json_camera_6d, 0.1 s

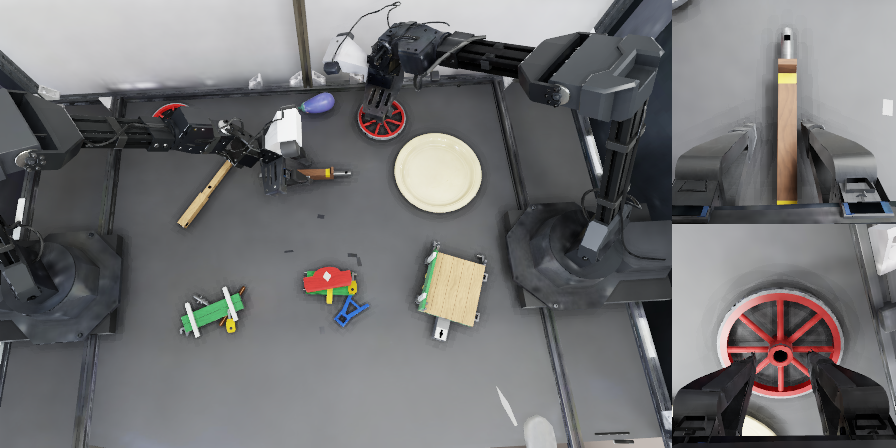R 96 -241 890, -1 29 96, 32 -91 28, 39. L -59 -110 864, 68 18 71, 6 95 -30, 36. Camera 810, -1 -31 -95
{"right": {"position": [0.096, -0.241, 0.890], "rotation": [-0.948, -0.306, 0.084, 0.317, -0.907, 0.277], "gripper": 0.039}, "left": {"position": [-0.059, -0.110, 0.864], "rotation": [0.729, -0.245, -0.639, 0.058, 0.952, -0.300], "gripper": 0.036}}

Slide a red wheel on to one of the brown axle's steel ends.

{"right": {"position": [0.097, -0.236, 0.897], "rotation": [-0.949, -0.299, 0.100, 0.315, -0.905, 0.284], "gripper": 0.038}, "left": {"position": [-0.054, -0.105, 0.869], "rotation": [0.730, -0.240, -0.639, 0.047, 0.952, -0.303], "gripper": 0.036}}
